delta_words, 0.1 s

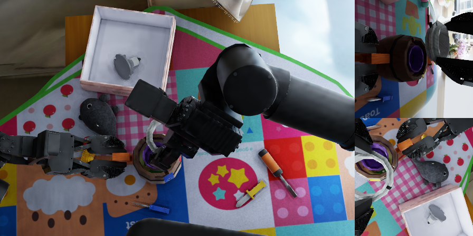R -24 966 195, -30 94 15, 47 1 89, 72. L -124 1049 159, 88 47 0, 1 -1 -100, 16. Camera 1115, 0 97 23, 100 0 0

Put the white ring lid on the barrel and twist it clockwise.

R left 11 down 4 near 15 tipright 1 close 41 L right 0 close 16
